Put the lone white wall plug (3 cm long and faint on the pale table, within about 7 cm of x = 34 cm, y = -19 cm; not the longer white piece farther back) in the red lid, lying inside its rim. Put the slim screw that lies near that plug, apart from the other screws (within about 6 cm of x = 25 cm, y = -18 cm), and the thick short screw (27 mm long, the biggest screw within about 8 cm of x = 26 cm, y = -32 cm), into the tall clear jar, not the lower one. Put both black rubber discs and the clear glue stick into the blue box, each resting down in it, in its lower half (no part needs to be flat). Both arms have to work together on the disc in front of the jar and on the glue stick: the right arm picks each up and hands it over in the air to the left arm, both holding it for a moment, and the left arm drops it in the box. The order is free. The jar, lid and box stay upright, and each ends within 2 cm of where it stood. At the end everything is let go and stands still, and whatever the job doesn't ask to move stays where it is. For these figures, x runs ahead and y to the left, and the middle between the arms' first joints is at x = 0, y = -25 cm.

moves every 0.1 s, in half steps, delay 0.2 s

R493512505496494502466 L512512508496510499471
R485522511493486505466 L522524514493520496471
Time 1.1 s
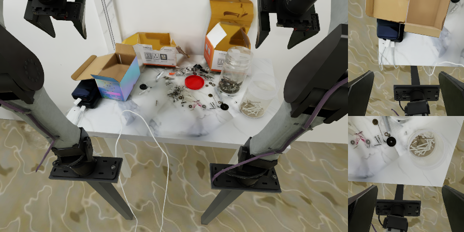C551 R571570372500589546600501499087 L426569379502588547600501494087

R481538512489478503480 L537538525489536498481
R475550516485470502500 L551548530486552498500
R467564513480458501500 L569560537484570499500
R461574513479450500500 L577568540484584499500
R465588509474442493500 L584576541485592502500
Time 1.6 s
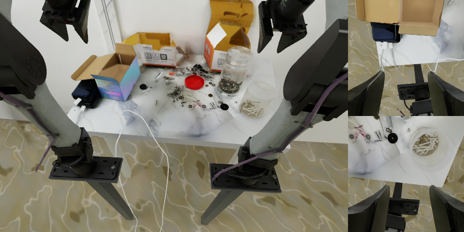C551 R569576373495592539600502509054 L431576382509592538597501475058

R469596507471436485500 L586580539486598504500
R466600505471432482500 L580580537488598511500
R463600502472430480500 L571580534490598518500
R465602501475430477500 L570582533491598519500
R467602500476430476500 L568584532493600520500
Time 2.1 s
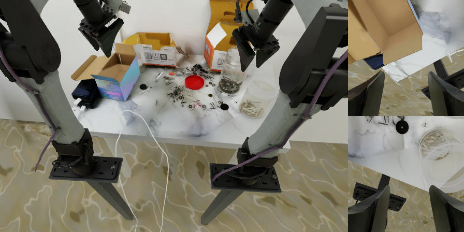C551 R560595374489598517589502546054 L446591389519597517567500426058

R476608506480430474500 L563588532494600522500
R484614509480430474500 L557592532496600523500
R497614516484436475500 L550602537497600524500
R504612522487440478500 L545610540497600524500
R510600522490450481500 L538618542500596524500
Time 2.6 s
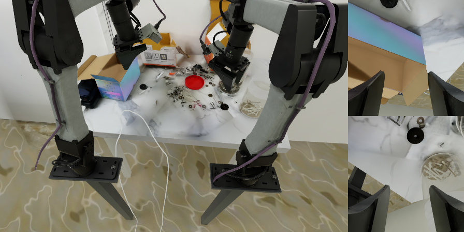C551 R552616375498600500562501578054 L461608395514599502512500401058

R513588522493456483500 L532620542500592524500
R511572515496466486500 L523614537503580521500
R510562509497474489500 L519606536504568520500
R509548502495482490500 L510584525504550514500
R508540500494488492500 L505568518503536511500
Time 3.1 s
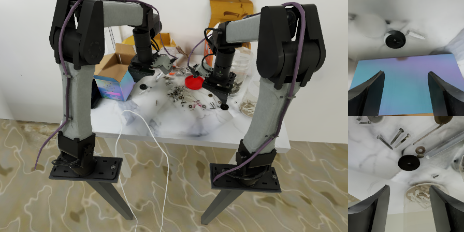C551 R553633378505600498542500591054 L468631402502600497461498408058

R507530493494490492500 L502548510502522507500
R507524490493492493500 L500536503499514507500
R505510486493496496500 L500518497497508503500
R503500484493500499500 L498506490494504500500
R503498481493500499500 L496504486494502500500
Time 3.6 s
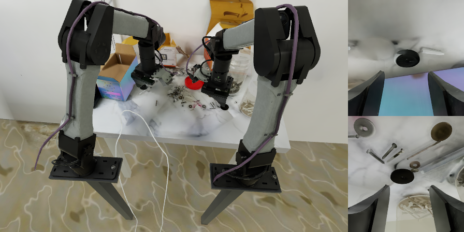C551 R553638381506600500539498592054 L469638406500600501450501414058

R503500481493500499500 L495504485493502502500
R503500481493500499500 L495504485493502502500
R505500480493500499500 L495504485493502502500
R503500479491500498500 L495504485493502502500
R503500479491498498500 L495502485493502502500
R503498479491498498500 L496504486493502502500
R505498480491500498500 L495504485493502502500
R505498480491500498500 L496502486493502502500
R505498480491500498500 L496504486493502502500
R505498480491500498500 L496504486493502502500
R503498479491500498500 L496504486493502502500
R505498480491500498500 L495502485493502502500
R503506479490504499500 L498512487493506502500
R504514477490508499500 L501520490492512503500
R504526474490512499500 L502532491492514503500
R504538474490514499500 L501542493492514503500
R502544480493510499500 L500548492493510502500
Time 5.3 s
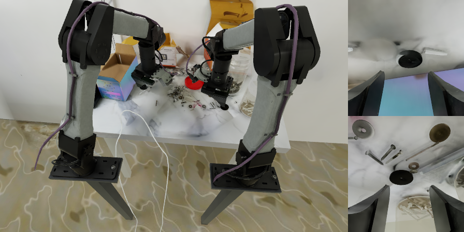C551 R553638380506600500540498591054 L469639406500600501447501415058

R501544487494508500500 L501548493496508502500
R501536493497506500500 L503538494496504502500
R500528497497506500500 L504530498
R500514497 L503518497
R500508497 L504510498497502500500
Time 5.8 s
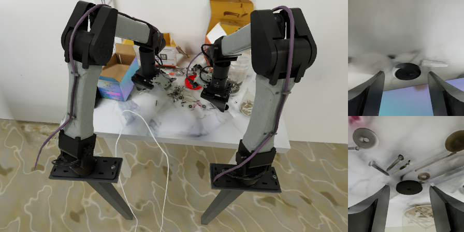C551 R554643378506600497543500590054 L469643405499600499444499417058

R500508497 L504510498
R500508497 L504512498
R500508497 L503512497
R500508497 L503512497
R500508497 L503512497
R500508497 L504512498
R500508497 L503512497
R500508497 L503510497
R500508497 L503512497
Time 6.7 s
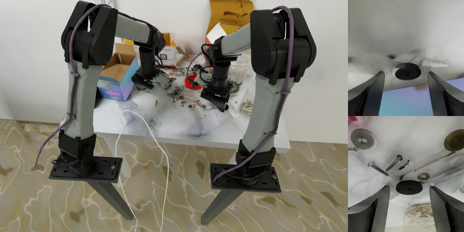C551 R554643378507600497545500589054 L469643405499600500444499417058

R500508497 L503512497
R500508497 L503512497
R500508497 L503512497
R500508497 L504510498
R500508497500500500495 L503510497497502500495
R500508497500500500495 L503510497497502500495
R499508499500498500490 L503510497497502500490
R499508499500498500490 L503510494497502500490
R499508499500498500490 L501510493497502500490
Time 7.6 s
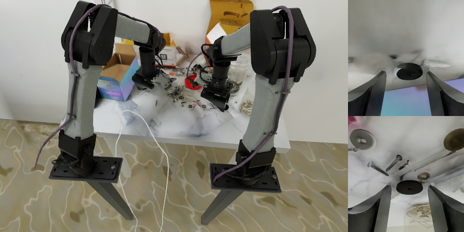C551 R554643377507600497546500589047 L469643406499600500443500418051

R499508499500498503490 L501510493497500500490
R499508499500496503490 L501510493497500500490
R499508499500496503490 L503510494497500500490
R499508499500496503490 L503510494496500499490
R499508499500496503495 L504510493496500499490
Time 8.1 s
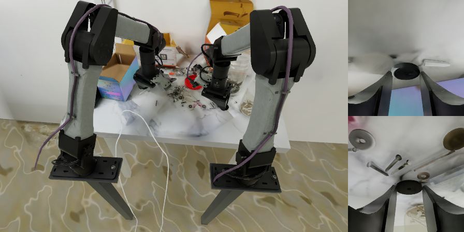C551 R554643377507600496546500589034 L469643406499600500443500418036

R499508499500496503495 L504510493496500499495
R499508499500496503495 L504510493496500499495
R499508499499498501505 L504510493496500499495
R498508496 L503510494496500499505
R500506494 L503510494
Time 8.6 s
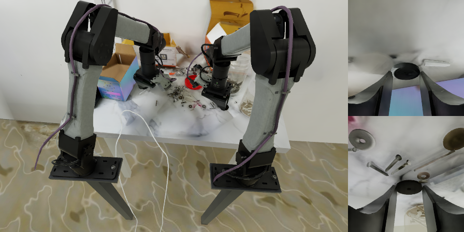C551 R554643377507600496546500589034 L469643406499600500443500418035

R500506494 L504510493
R500506494 L504510493
R498506496 L503510494
R498506496 L503510494
R498506496 L503510494
R498506496 L503510494
R498506496 L503510494
R498506496 L503510494
R498506496 L503510494
R498506496 L503510494
R493470505506500505500 L508464500503498494500
R488432513513502509500 L516420506509498490500
R476408506505508518500 L514384502509494487500
R466384496496516526500 L511350497506488487500
R439390478475530540500 L502310486502478480500
R417412452456544552500 L494286473496470475500
R388420430444550565500 L456298466491466468500
R368424419436552572500 L416320462485464463500
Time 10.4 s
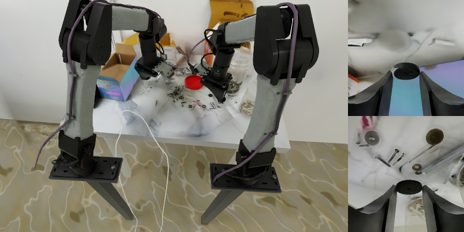C551 R546631381488599495554510584034 L474625410508600504447507416035

R350408422435550576500 L375424469470462465500
R338388435438550578500 L366512482460464464500
R339392449439548580500 L393568493463472464500
R342400455439546580500 L427596504468480461500
R359408465443538573500 L470600503477488469500
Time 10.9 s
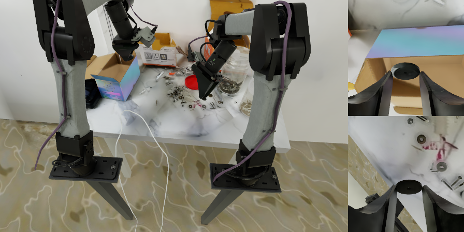C551 R523622373443579477558559556034 L451614413529596498473506404035

R377414476448532567500 L498586509493494475500
R402424490459524555500 L512560511503498484500
R420434496468518544500 L511542515508500488500
R443444497478512534500 L507522517508500491500
R459454495483508525500 L505514512507498493500
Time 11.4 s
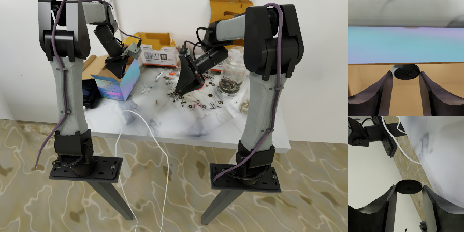C551 R503613370415546474540588526034 L446634412540591487479496402035

R476462497491506516500 L504498504505498497500
R489468498496502507500 L501488499503498500500
R491470495 L501482499
R493470493 L499480499
R493470493 L497480500
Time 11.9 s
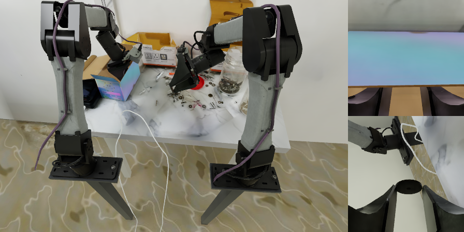C551 R499611370411539475534592521034 L447638413541590489479498402035

R493470493 L497480500
R493470493 L499480499
R493470493 L499480499
R493470493 L497480500
R494472495 L497480500
R494474495 L497480500
R498478496 L497480500
R500480494 L499480499
R501482496 L497480500
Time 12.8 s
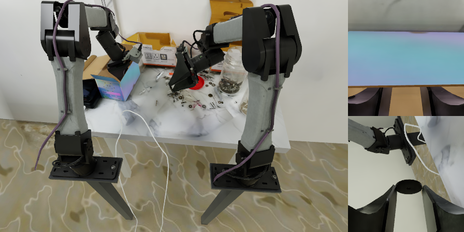C551 R499610370411537474533592520034 L447638413541590489479498402035

R500482497 L499480499
R500482497 L499480499
R500482497 L499480499
R500482497 L499480499
R500482497 L499480499
R500484497 L499480499
R500488497 L499480499
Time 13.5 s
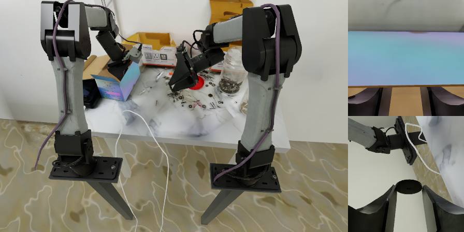C551 R499609370411537474533592519034 L447638413541590489479498402035

R500494497 L499480499
L499482499
L500482500
L501482499
L501484499
L500484500
L499484499
L500484500
L501484499
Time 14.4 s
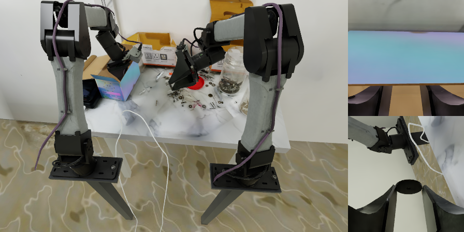C551 R499607370411537475532592520034 L447637413541590489479498402035

L501484499
L500484500
L499484499
L500484500
L501484499501500501521
L501484499501500501521
L499484499503500500515
L497484500
L499484499
L501486499
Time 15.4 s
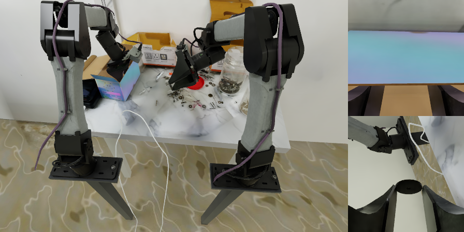C551 R498607370411537474532592520034 L447637413541590489479498402055

L503444503508500500500
L505404507515500498500
L510372498512498495500
L516360488509496492500
L533366454502492483500
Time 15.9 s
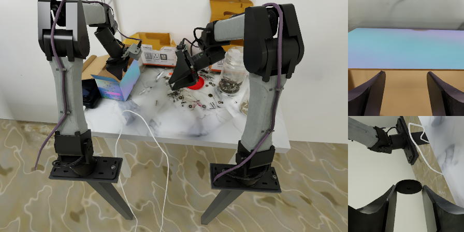C551 R498607370411537474532592520034 L447628415541591495479504402055

L548380425496488475500
L572400398494484462500
L591418380495480452500
L605438379496476445500
L612446402502472438500
